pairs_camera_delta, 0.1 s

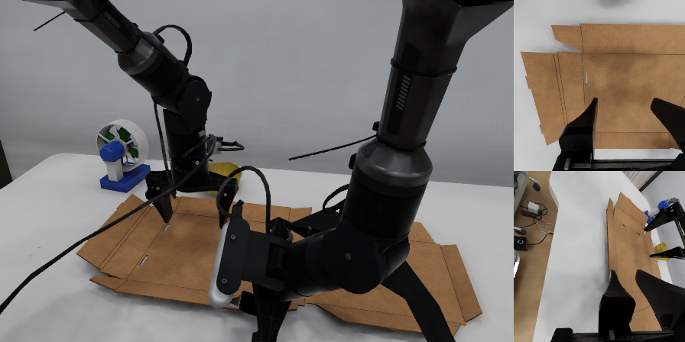R -20 149 537, -53 36 76, 15 -85 51, 36. L -102 77 695, 2 84 54, 98 8 -16, 91. Camera 435, 0 -89 -45

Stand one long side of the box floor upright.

R: position x=-3 y=-2 z=+1 rotation rx=+0.5 ry=-0.4 rz=+0.1 grip=-1 | L: position x=+2 y=+1 z=+1 rotation rx=+0.2 ry=+0.1 rz=+0.0 grip=-1
